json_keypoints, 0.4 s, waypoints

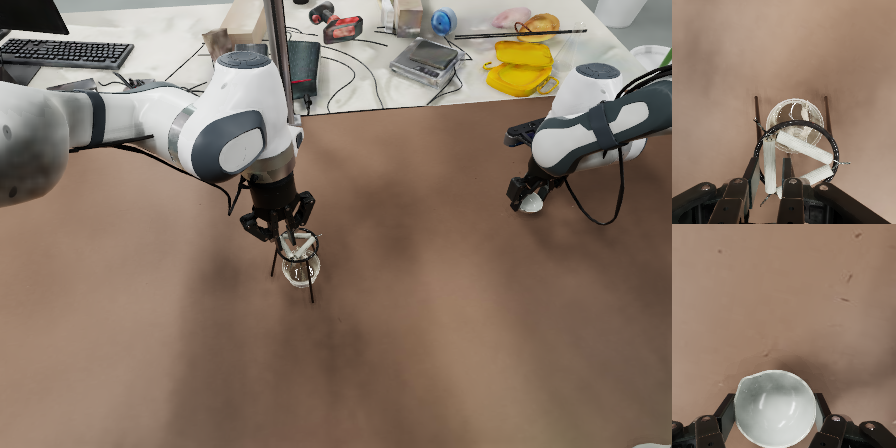R 588 -533 30, -1 -1 -100, 24 -97 1, 67. L 464 32 152, -13 -5 -99, 37 -93 0, 22. Camera -2 -12 811, 60 -7 -80, -12 -99 -1
{"right": {"points": [588.5, -531.8, 150.5, 577.2, -490.5, 30.2, 598.3, -574.7, 30.7]}, "left": {"points": [479.5, 37.2, 271.3, 472.2, 11.9, 152.4, 456.7, 51.4, 152.5]}}

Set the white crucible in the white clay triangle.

{"right": {"points": [570.0, -463.4, 204.4, 563.2, -441.1, 84.4, 574.6, -486.7, 84.5]}, "left": {"points": [456.1, 90.3, 322.1, 448.4, 65.2, 203.1, 432.7, 104.7, 203.3]}}
